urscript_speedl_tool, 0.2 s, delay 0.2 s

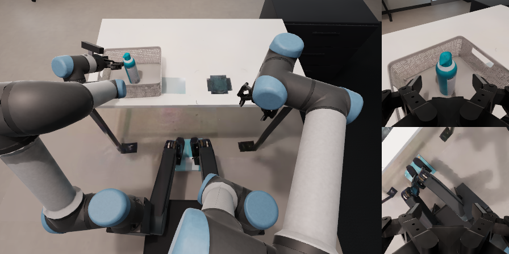R 236 616 419, -2 100 -1, 74 1 -67, 85. L -361 695 762, 35 57 74, 90 0 -43, 85. Camera 923, 1 87 49, 100 -1 0

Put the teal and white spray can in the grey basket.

speedl(in_tool([0.000, 0.000, 0.000, 0.00, 0.00, 0.00]), a=5) # right
rq_move(0) # right
speedl(in_tool([0.000, 0.001, 0.003, 0.00, 0.00, 0.00]), a=5) # left
rq_move(0) # left
